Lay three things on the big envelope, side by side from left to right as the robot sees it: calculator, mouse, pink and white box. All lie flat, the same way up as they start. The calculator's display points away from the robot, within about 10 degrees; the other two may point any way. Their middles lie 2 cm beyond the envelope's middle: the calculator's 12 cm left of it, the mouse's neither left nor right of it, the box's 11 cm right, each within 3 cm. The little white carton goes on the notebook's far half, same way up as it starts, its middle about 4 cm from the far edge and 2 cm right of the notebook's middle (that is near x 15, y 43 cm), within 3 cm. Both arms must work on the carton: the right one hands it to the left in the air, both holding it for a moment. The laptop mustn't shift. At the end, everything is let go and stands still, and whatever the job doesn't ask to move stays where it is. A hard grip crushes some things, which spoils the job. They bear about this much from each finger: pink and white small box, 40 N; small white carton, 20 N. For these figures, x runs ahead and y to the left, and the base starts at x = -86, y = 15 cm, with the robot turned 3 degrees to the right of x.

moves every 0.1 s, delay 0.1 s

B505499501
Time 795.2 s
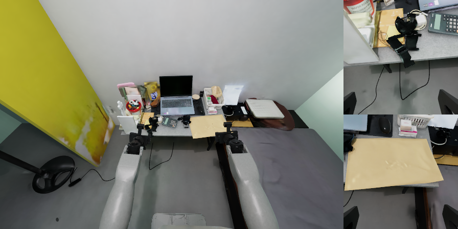C550 R589680362510559580599486499089e577653210 L447685360496563578599514494089e450653209 E500551

R498501499 L498503499 B510499501
R497502499 L498503499 B515498501
R498502499 L499502499 B518497501
R498502499 L499502499 B519497501
L499502499 B520496501
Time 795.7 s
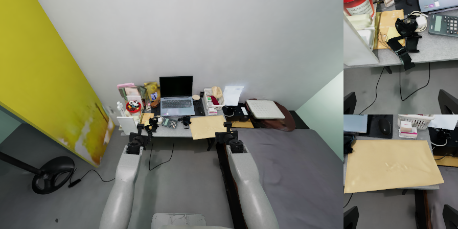C549 R590679370508559580599486500089e581652218 L448684366495563577599514496089e454652215 E500551

L500502499 B520496501
B520496501
B520496502
B520496502
B520496501
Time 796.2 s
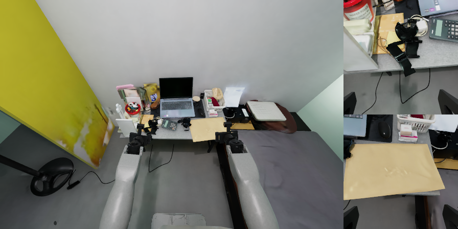C550 R589680363510559580599486499089e577652212 L447685362496563578599514494089e449652211 E500551

B520496501
B520497501
B520497501
B520497501
B520496501
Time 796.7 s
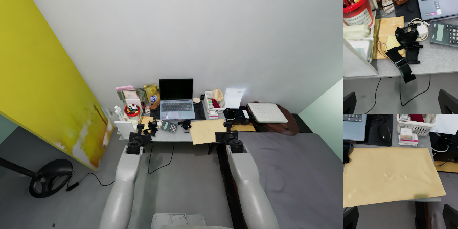C549 R588681365510559580599486499089e576653213 L445686364496563578599514494089e448653213 E500551

B520496502
B520496502
B520496501
B519496501
B519496501
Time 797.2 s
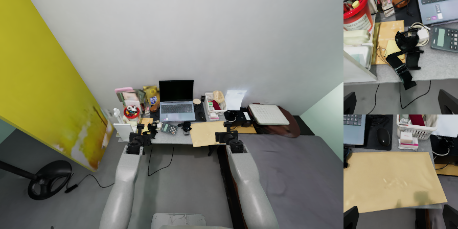C549 R591679361510559580599486499089e580652209 L449684359496563578599514494089e452652208 E500551

B519496501
B520496501
B520496502
B520496502
B520496501
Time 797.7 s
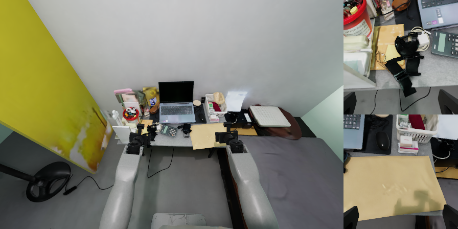C550 R592680364509559580599486499089e581652212 L450685362496563578599514495089e453652211 E500551

B520497501
B520497501
B520497501
B520496501
B520496501
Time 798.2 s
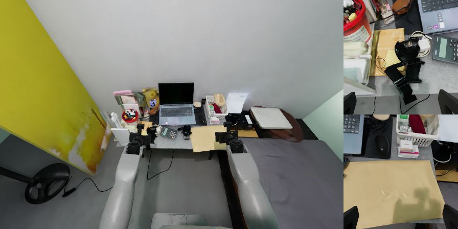C550 R592684360510559580599486499089e580657208 L450689358496563578599514494089e453657207 E500551

B520496501
B520496502
B520496502
B520496501
B520496501
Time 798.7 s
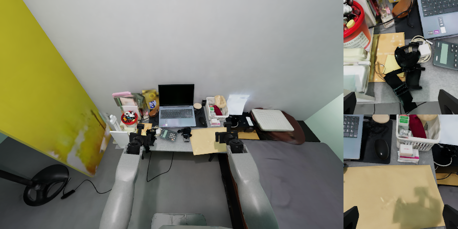C549 R589679365510559580599486499089e577652213 L446684364496563578599514494089e449652212 E500551

B519496501
B519496502
B519496502
B520496501
B520496501
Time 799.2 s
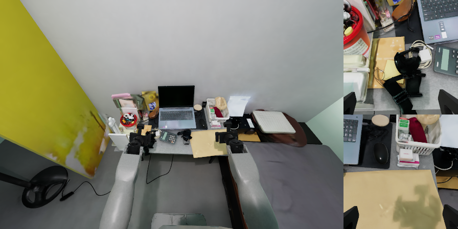C549 R587679362510559580599486498089e574652210 L445684361497563578599514493089e446652210 E500551

B520497501
B520497501
B520497501
B520496502
B520496502
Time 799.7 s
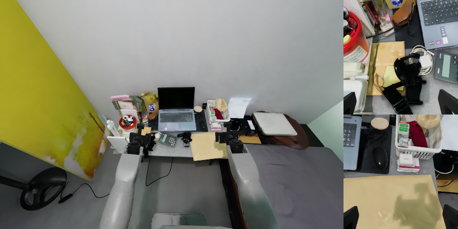C551 R592682361510559580599486499089e581655209 L450687359496563578599514494089e453654208 E500551

B520496502
B520496501
B520496501
B520496501
B520496501
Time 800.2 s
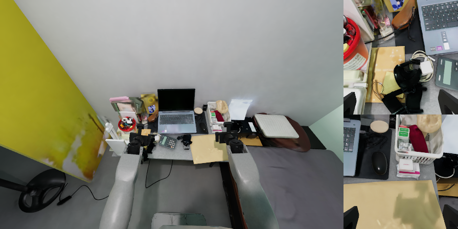C550 R591680363510559580599486498089e579653211 L449685362496563578599514494089e452653211 E500551

B520496501
B520496501
B519496501
B519496502
B519496502
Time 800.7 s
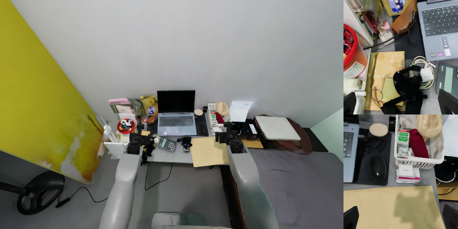C549 R590680364509559580599486499089e579653212 L448685362496563578599514495089e451653211 E500551

B520497501
B520497501
B520497501
B520496501
B520496501
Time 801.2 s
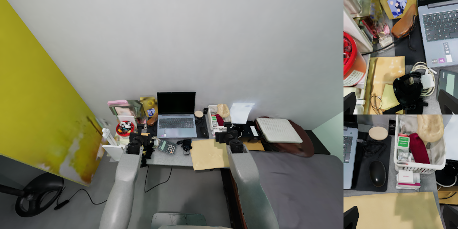C550 R590680363510559580599486499089e579653212 L448685362496563578599514494089e451653211 E500551

B520496501
B520496502
B520496502
B520496502
B520496501
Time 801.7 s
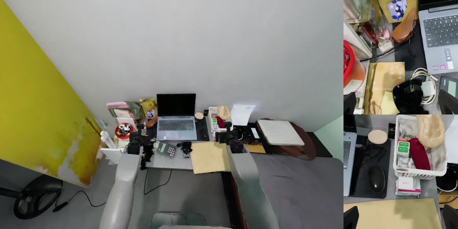C550 R585683358510559580599486498089e572655206 L442688357496563578599514494089e445655206 E500551

B520496501
B520496501
B520496501
B519496501
B519496501
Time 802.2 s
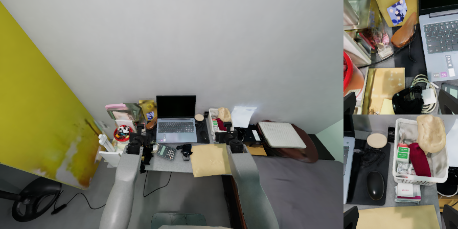C549 R588678365510559580599486499089e576651213 L445683364496563578599514494089e448651213 E500551

B519496502
B520496502
B520497501
B520497501
B520497501
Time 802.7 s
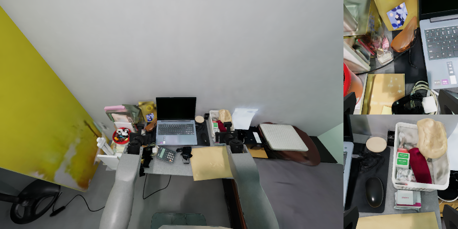C550 R587682365510559580599486498089e576654213 L445687364496563578599514494089e448654213 E500551

B520496501
B520496501
B520496502
B520496502
B520496501
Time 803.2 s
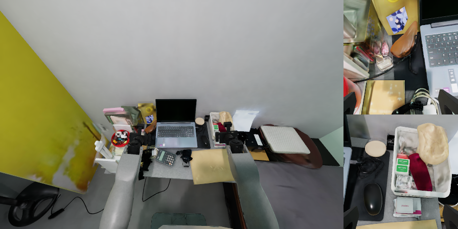C549 R592679365510559580599486498089e579652213 L450684364496563578599514494089e452652213 E500551

B520496501
B520496501
B520496501
B519496501
B519496501
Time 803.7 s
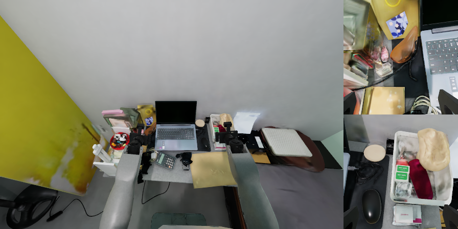C550 R589682363510559580599486498089e577655211 L447687362496563578599514494089e449655210 E500551

B514497501
B510498501
B505498501
hold
hold
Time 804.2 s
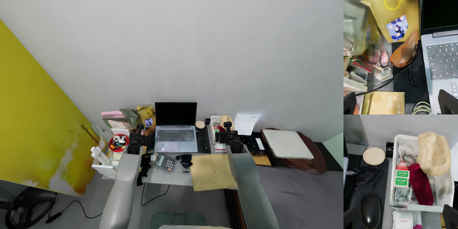C549 R590678363510559580599486498089e577651211 L448683362496563578599514493089e449651211 E500551

hold
hold
R502505497501500500481 L510502498499507501483
R503510495502500501481 L521504495497514501483
R504517491503500501491 L525505493496519502490
R506522488503500502500 L520503493497519503500
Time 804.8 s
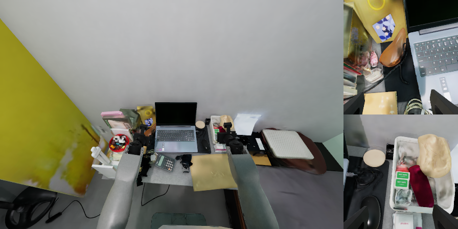C549 R590680362510557582599486498069e577651209 L455685361507565576597513481071e444650211 E500551

R507526486503500502500 L519503493497518504500
R507529486504500502500 L521502494497518504500
R508531485505501502500 L524501496498519503500
R508532484505501503500 L523500497498519502500
R507533483505500503500 L521501496498519503500
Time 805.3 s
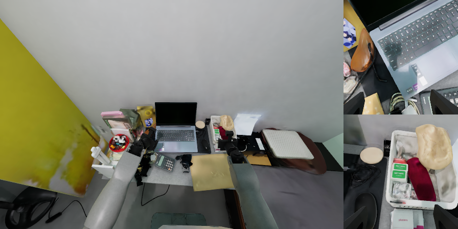C549 R594691357509549586599488496070e577651203 L469687356528570566585514449071e429647214 E500551

R506533483505500503500 L520502496498519504500
R506533483505500503500 L521503496497519503500
R507533485505501503500 L521502497497518503500
R505534488505500503500 L521501498498518503500
R502535490505500503500 L523501498498518503500
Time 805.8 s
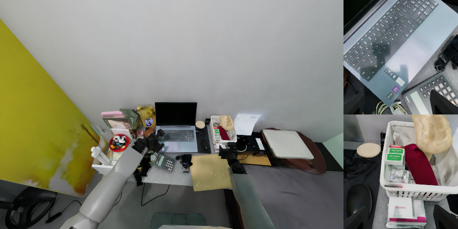C549 R598706350507540591600493496070e577651199 L482689351545575549563513423071e418642224 E500551

R501534494505500503500 L523502497498519502500
R501532498505501503500 L522502498498519502500
R499525504505501503500 L521501499498518503500
R498522506504500503500 L522501499498518503500
R497518505503500502500 L524500499498518502500
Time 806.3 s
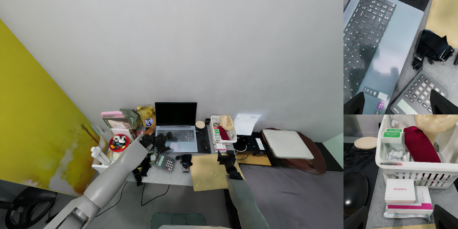C549 R599721348506532594600497495070e576651203 L495692347555579527533509406071e414638236 E500551

R498515504503500502500 L524501499498519502500
R498508503 L524501499498518502500
R497504502 L525500499498518502500
R498500501 L517498502499511501500
R498499501 L515499502499510501500
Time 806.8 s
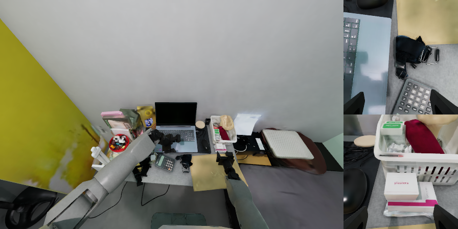C549 R599727348505530595600499495070e576651208 L507694343558581505502505400071e417635249 E500551

R498499501 L515502498498511501500
R498499501 L514504497498511502500
R498500501 L512499501500506500500
L510498501500505500500
L509500499499506500500
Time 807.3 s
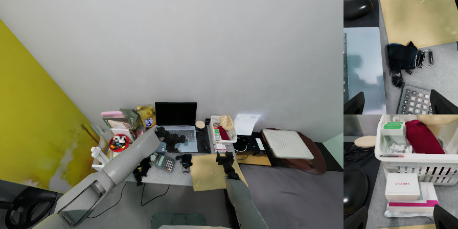C549 R599726349505529595600499495070e575651208 L513694342557582495487503401071e421634256 E500551

L509501499499506501500
L509500500500505501500
L508500500500506500500
L508501499499506500500
L506501500499504501500
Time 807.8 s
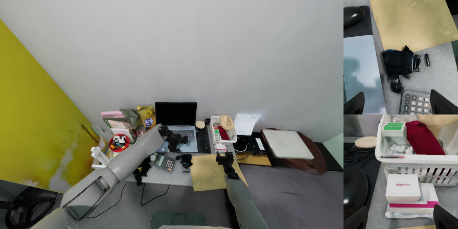C549 R599726349505529596600499495070e575651208 L517695341555582488477501403071e424633260 E500551

L504500500
hold
hold
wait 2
R501510508
R502519514
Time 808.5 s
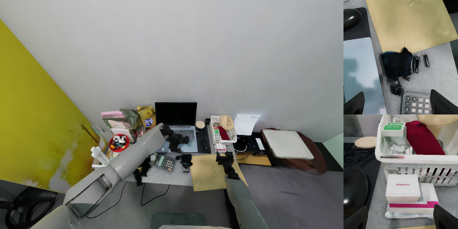C549 R599727349505529596600499495070e575651209 L518695341555583486475500403071e425633261 E500551

R502517515
R501509517
R501507516
R501510513
R500507512
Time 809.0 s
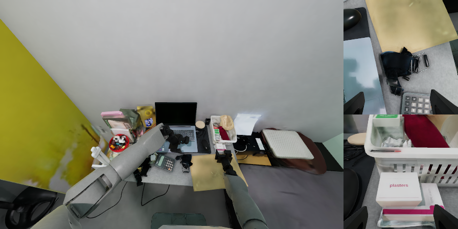C549 R600733355505529596600500494070e576651220 L518695340555583486475500403071e425633261 E500551

R500505509
R500503507
R500503507
R500503507
R501503508
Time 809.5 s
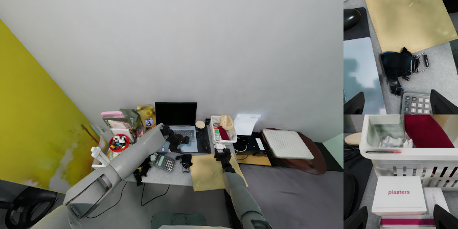C549 R600735359505529596600500494070e576650226 L518695340555583486475500403071e425633261 E500551

R501502508
R501501505
hold
hold
hold
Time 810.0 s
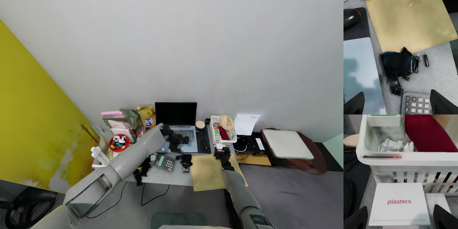C549 R601736362505529596600500494070e576649230 L518695340555583486475500403071e425633261 E500551

hold
hold
hold
R500501499500500499495
R500501500500500500495
R501500500500501500495
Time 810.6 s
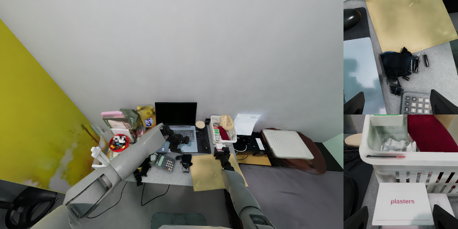C549 R600736362505529596600500495067e576649230 L518695340555583486475500403071e425633261 E500551

R502500499500501500495
R500500499500500500495
R500500500500500500495
R500501500500500500495
R500500500500500500495
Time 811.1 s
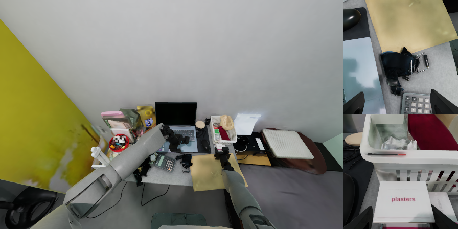C549 R600736362505529596600500495057e576649230 L518695340555583486475500403071e425633261 E500551

R500500500500500500495
R500500500500500500495
R500500500500500500495
hold
hold
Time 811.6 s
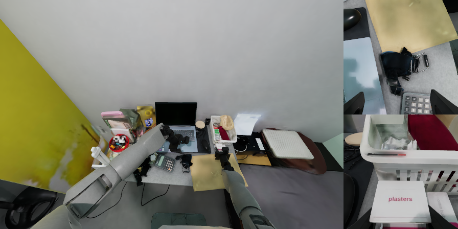C549 R600736362505529596600500495051e576649229 L518695340555583486475500403071e425633261 E500551

hold
R500492498
R500484495
R495476487500495500500
R491474480500491500500
R488474474500485499500
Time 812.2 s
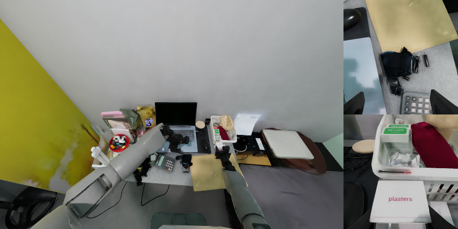C549 R596726359499528596600500501050e577650220 L518695340555583486475500403071e425633261 E500551

R488475472499483499500
R486475474500481499500
R485474476500482499500
R480479479500481499500
R476480483500481499500
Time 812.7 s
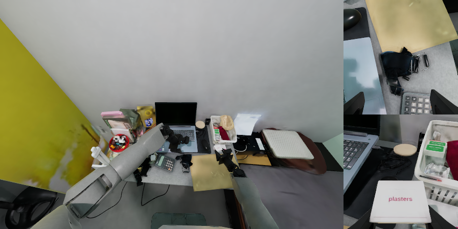C549 R587716348472529591596500529050e585650204 L518695340554583486475500403071e425633261 E500551

R472485487500481499500
R470487490501482499500
R468491492501482499500
R467493495500482499500
R479494500501489499500
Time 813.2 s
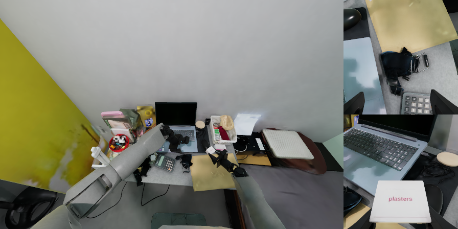C549 R570711341444530577581501559050e592648201 L518695340554583486475500403071e425633261 E500551

R480493502501489499500
R472495499501486500500
R477497498500488499500
R478495501501489499500
R473495498500485499500
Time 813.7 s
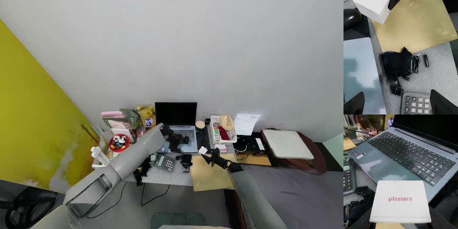C549 R557708341429529564567500574050e594648207 L518695340554583486475500403071e425633261 E500551

R479497499500488499500
R478495502501489500500
R474495500501486500500
R477498498500488499500
R481495502501491499500
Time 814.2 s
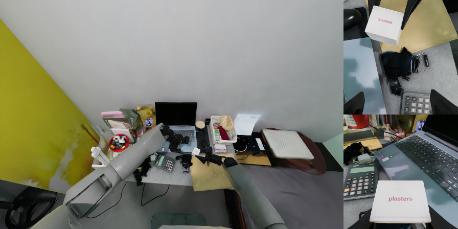C549 R543707338416530545547501588050e595648214 L518695340554583486475500403071e425633261 E500551

R483496502501491500500
R480497499501490500500
R484497501501492500500
R491497502500496500500
R492499501500497500500
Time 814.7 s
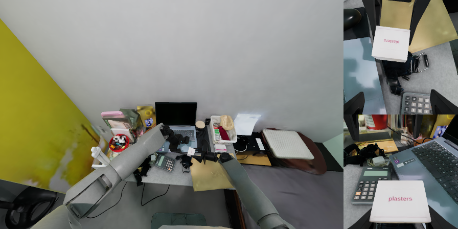C549 R535706338411530533535499594050e595647220 L518695340554583486475500403071e425633261 E500551

R490499499500496500500
R489500498500495500500
R489498501500496500500
R490497502500496501500
R489498501500496501500
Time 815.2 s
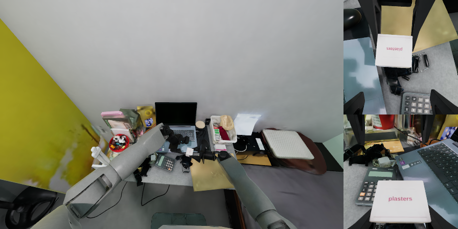C549 R532705338409530527529499596050e594647223 L518695340554583486475500403071e425633261 E500551

R490499500
R493499500
R495499500
R497500500
R497500500
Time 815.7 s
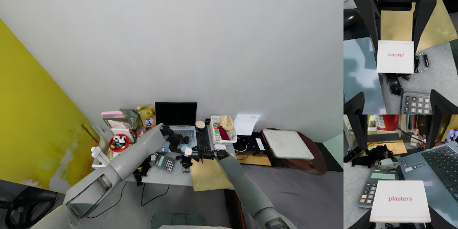C549 R530705338408530525526500596050e594647225 L518695340554583486475500403071e425633261 E500551

R497500500
R498500500
hold
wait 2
L506510500
L511517499
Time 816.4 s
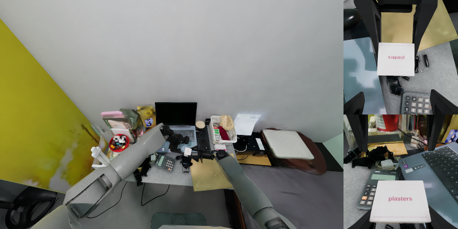C549 R529705338408530525526500597050e593647225 L518695341554583486475500403071e425633261 E500551

L511516498500501500500
L513512496
L510511499
L508512499
L507511498
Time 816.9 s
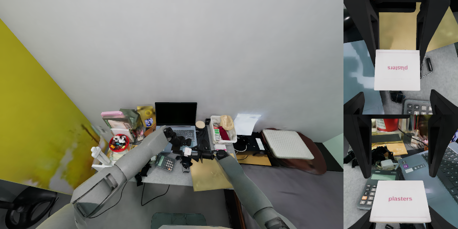C549 R529705338408530525526500597050e593647225 L523702340554583486474500403071e430634262 E500551

L506507499
L505507499500501500500
L505507499
L505508499
L506506500
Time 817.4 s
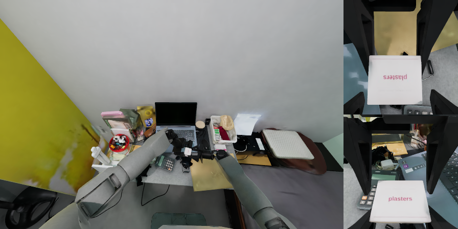C549 R529705338408530525526500597050e593647225 L525706339554583485473500404071e433635262 E500551

L505505500
L503503500
hold
hold
hold
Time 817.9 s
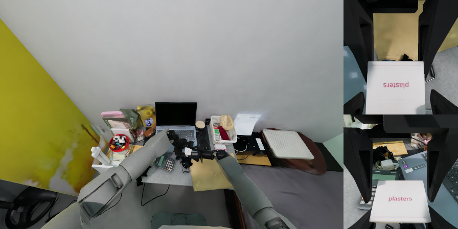C549 R529705338408530525526500597050e593647225 L526707339554583485473500404071e434635262 E500551

L500501500500500500495
L500500500500500500495
L501500500500500500495
L501500500500500500495
L501500500500500500495
L500500500500500500495
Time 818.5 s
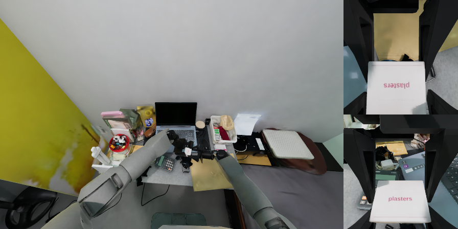C549 R529705338408530525526500597050e593647225 L526707339554583485473500404063e434635262 E500551

L499500500500500500495
L500500500500500500495
L500500500500500500495
L500501500500500500495
L500500500500500500495
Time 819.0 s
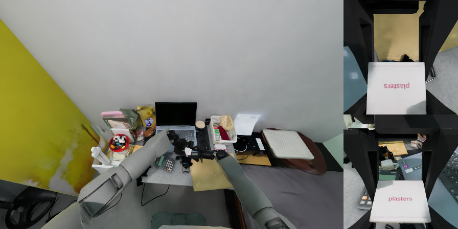C549 R529705338408530525526500597050e593647225 L526707339554583485473500404054e434635262 E500551

L499500500500500500495
L500500501500500500495
hold
hold
L500500500500500500508
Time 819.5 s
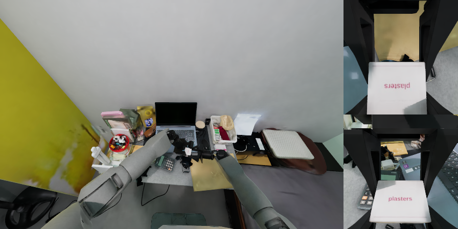C549 R529705338408530525526500597050e593647225 L526707339554583485473500404050e434635262 E500551

hold
hold
hold
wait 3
R500500500500499500519
R500500500500499500519
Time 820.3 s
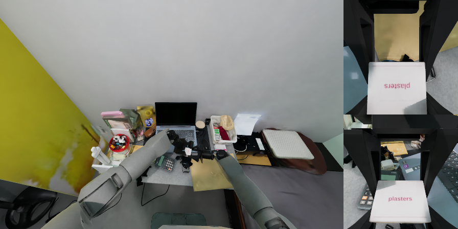C549 R529705338408530525526500597053e593647225 L526707339554583485473500404050e434635262 E500551

R500500500500500500512
hold
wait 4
R508498498 L489496501
R517495496 L479491502
R518496494502498498500 L467490502500498500500
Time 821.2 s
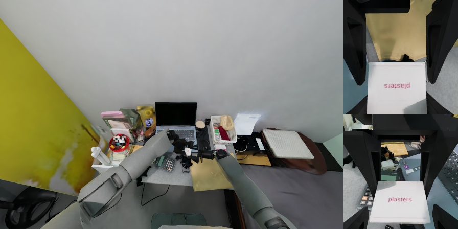C549 R529704337407528524525500597068e594647225 L524706339553583484472500404050e432635261 E500551

R520499493504497495500 L460490506500494500500
R516500496503497495500 L469495502500495500500
R505501497505495494500 L473502500499490500500
R496504497508492492500 L474504501499484500500
R489505497510491491500 L472507499499481499500
